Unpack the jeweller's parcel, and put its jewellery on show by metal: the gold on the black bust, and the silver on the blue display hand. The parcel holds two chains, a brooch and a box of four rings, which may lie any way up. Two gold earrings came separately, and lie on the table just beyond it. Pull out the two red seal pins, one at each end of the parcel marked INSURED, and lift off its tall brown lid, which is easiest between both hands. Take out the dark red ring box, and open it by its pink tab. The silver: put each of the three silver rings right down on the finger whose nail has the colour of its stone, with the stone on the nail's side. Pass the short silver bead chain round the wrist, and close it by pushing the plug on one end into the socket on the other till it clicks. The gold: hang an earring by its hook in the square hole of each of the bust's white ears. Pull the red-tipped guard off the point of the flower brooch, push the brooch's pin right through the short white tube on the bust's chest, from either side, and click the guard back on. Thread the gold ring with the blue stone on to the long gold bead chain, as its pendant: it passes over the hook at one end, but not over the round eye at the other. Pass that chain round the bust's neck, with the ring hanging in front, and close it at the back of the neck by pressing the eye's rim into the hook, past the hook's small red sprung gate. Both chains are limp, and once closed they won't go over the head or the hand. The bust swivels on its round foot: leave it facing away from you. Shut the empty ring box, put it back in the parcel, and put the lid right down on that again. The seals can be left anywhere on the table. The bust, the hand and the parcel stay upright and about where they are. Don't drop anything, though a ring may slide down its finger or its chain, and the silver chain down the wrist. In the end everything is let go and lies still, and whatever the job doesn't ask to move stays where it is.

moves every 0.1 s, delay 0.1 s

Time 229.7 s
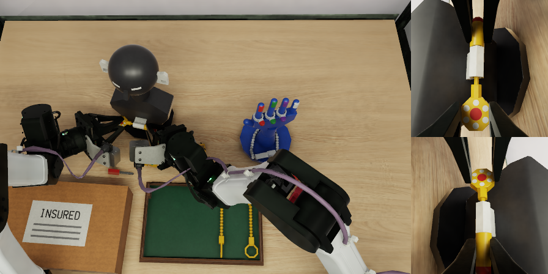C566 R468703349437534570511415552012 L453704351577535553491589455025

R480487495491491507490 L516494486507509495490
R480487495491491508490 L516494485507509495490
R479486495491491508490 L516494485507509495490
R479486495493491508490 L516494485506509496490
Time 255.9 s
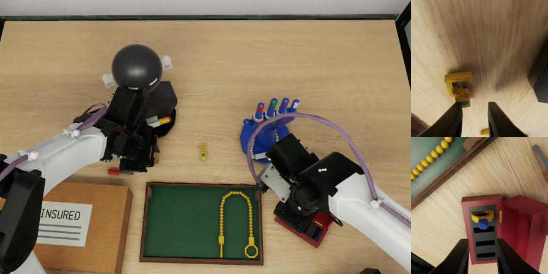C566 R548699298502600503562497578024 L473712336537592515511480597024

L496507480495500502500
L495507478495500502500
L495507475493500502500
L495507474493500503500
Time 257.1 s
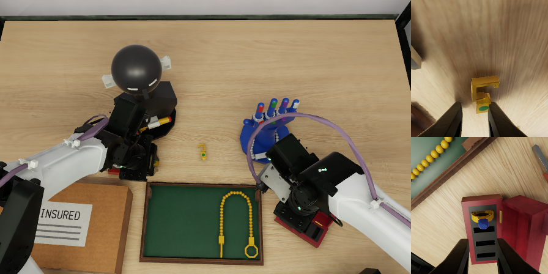C566 R548699298502600503562497578024 L473714331535593514511481598024

L498499495
L499499496
L499499497
hold
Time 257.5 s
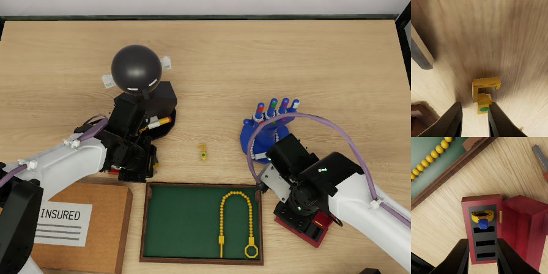C566 R548699298502600503562497578024 L472714329534593512512483598024

hold
L501499501
L501499502
L501499502
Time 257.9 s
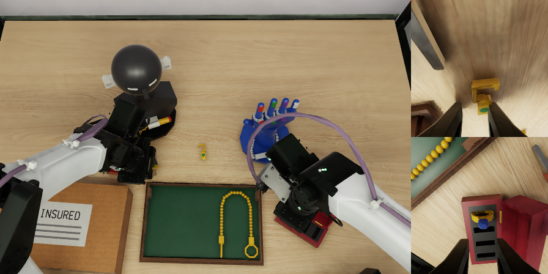C566 R548699298502600503562497578024 L472714328534593511512485598024

L501499502
L501499502
L501499502
L501499502
L501499502
L501499502
L501499502
L502499502
L502499502
L501499502501500499476
L501499502501500499476
L501499502501500499487
L502499502501500499490
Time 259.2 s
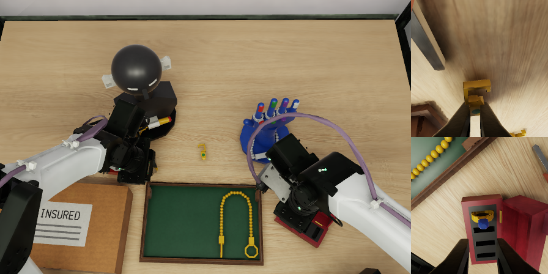C566 R548699298502600503562497578024 L472714329534593511512484598010

L501499501500500500490
L501499501500500500490
hold
hold
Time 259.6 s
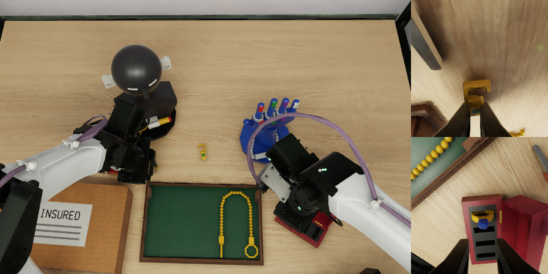C566 R548699298502600503562497578024 L472714329534593511512484598010

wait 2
L500487499501500498490
L500476496502499497490
L500476496502500497490
L500482497
L500494496
L499502495
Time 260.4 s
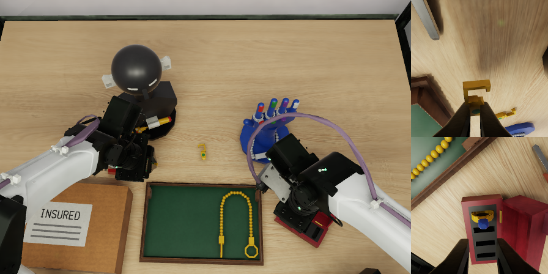C566 R548699298502600503562497578024 L472708329537592515511479597010

L499503497
L499502497
L499502498
L499502499
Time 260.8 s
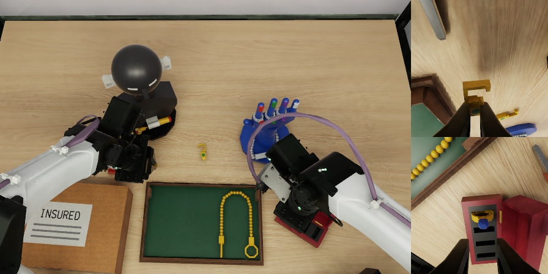C566 R548699298502600503562497578024 L472708328537592514511481597010

hold
hold
hold
hold
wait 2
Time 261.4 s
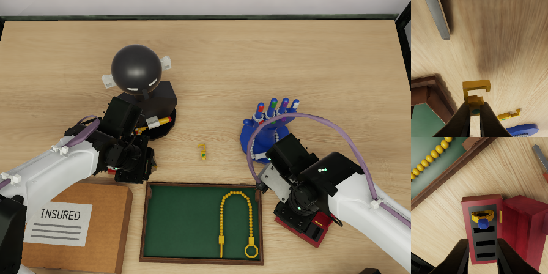C566 R548699298502600503562497578024 L472708328537592513512482598010

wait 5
L494494505507505501490
L488488508512510502490
L482483512518515503490
L479478513522518504490
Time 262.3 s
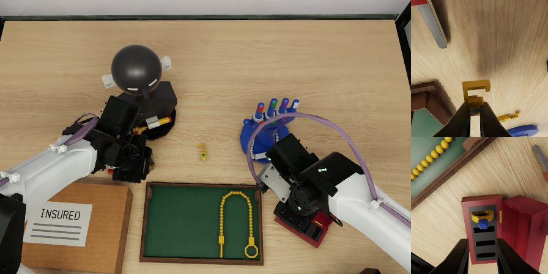C566 R548699298502600503562497578024 L470707329537592515516478596010

L478477513524521505490
L478478512525522506490
L478481513525522506490
L479482512525523507490
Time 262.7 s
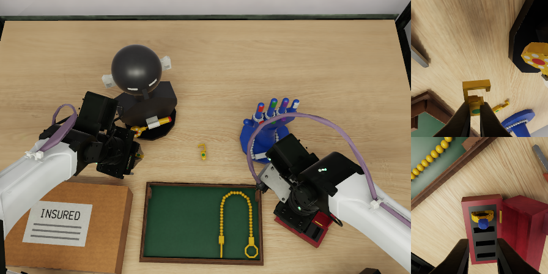C566 R548699298502600503562497578024 L463701333538589527531461586010

L481481513525523506490
L483479513525524506490
L485479512526524505490
L486479512526524505490
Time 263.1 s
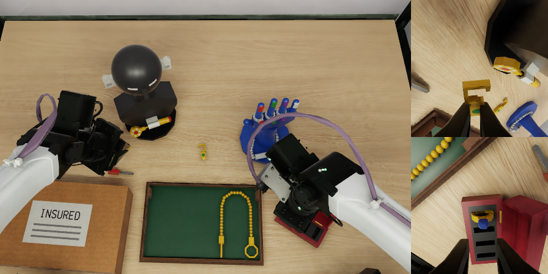C566 R548699298502600503562497578024 L457696336539585535546449573010

L488479512526525505490
L489478513526525505490
L491478513527525505490
L492478512527525504490
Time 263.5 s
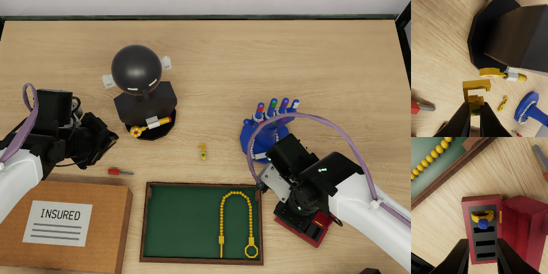C566 R548699298502600503562497578024 L451691340544579544561438550010

L493478512528525504490
L494478512528525504490
L496478512528525505490
L497478511528525505490
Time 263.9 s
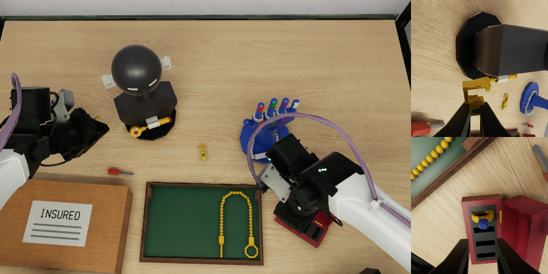C566 R548699298502600503562497578024 L447687343550571550570433525010

L498479511528525505490
L498479513528525505490
L499480514528525505490
L501479515528525505490
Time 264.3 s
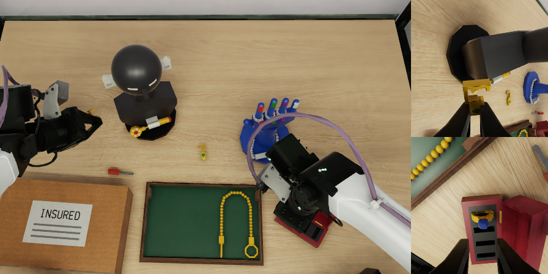C566 R548699298502600503562497578024 L445684345558563552574433499010

L501476517530525504490
L502474517531525504490
L502475517531525504490
L503477516530525504490
